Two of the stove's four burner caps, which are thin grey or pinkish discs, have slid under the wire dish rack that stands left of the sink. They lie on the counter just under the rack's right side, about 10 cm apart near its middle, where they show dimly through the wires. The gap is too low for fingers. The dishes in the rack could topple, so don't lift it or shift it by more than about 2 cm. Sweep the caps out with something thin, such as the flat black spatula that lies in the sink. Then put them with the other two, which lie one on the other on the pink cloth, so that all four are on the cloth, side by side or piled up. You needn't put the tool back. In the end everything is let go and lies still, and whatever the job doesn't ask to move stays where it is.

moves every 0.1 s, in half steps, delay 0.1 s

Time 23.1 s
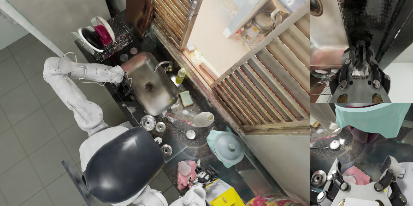C579 R586773204550558564578501437120e488749123 L437804345495600504419499441029e381690327

hold
hold
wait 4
L502472504498490499500
L504444508498480496500
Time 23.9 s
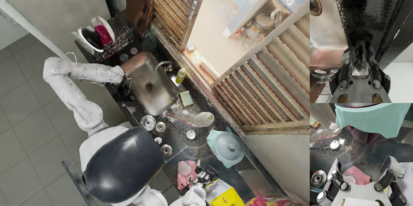C579 R586773204550558564578501437120e488749123 L436804345495600504421498439029e381690326

L513438523498470489506
L516448527493464486506
L512468539492452480510
L513480549491442475507
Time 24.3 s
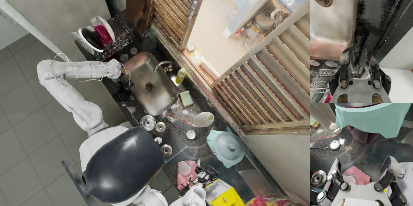C579 R586773204550558564578501437120e488749123 L438793349504600497440500420036e376687322

L510488554490436472511
L510488554493436471507e492482490
L506490552496436471511e492480487
L503492550499436473507
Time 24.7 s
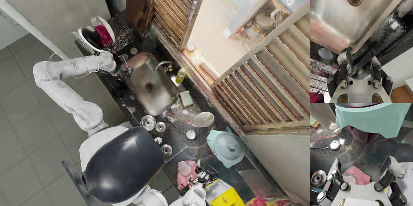C579 R586773204550558564578501437120e488749123 L441791359527596498483503401048e373686319

L503496557503436473511
L505498561506436473507
L505504573508436477511
L505510580509434479508
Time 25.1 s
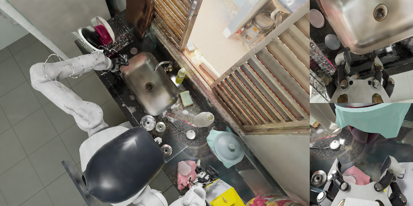C579 R586773204550558564578501437120e488749123 L442791373541589520532506405061e372685318

L507514584511434481511
L507516587514436483507
L506518578513446487509e537514539
L508520568511454491506
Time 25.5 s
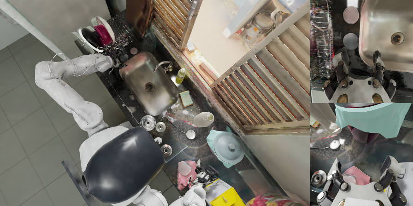C579 R586773204550558564578501437120e488749123 L442793391537581546571507430072e376688322

L502532559505468496500
L503540553503478499500
L497538544502484501500
L501532532500490500500
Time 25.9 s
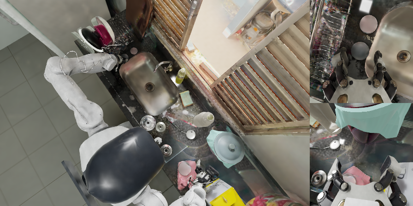C579 R586773204550558564578501437120e488749123 L442800402528578555584508446076e384691329

L499518516
L502508504
hold
hold
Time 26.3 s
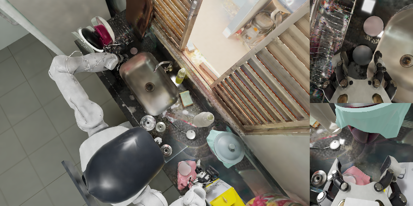C579 R586773204550558564578501437120e488749123 L442802404527578556585508447076e387693331

hold
L501506498
L501510498
L499510497
L501506498
L501506498
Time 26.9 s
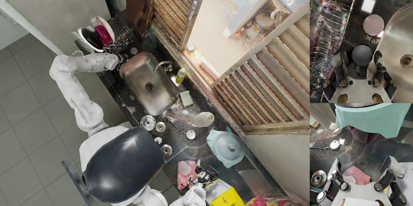C579 R586773204550558564578501437120e488749123 L442803404527578556585508447076e388694331

L503506499
L501506498
L501506498
L501506498
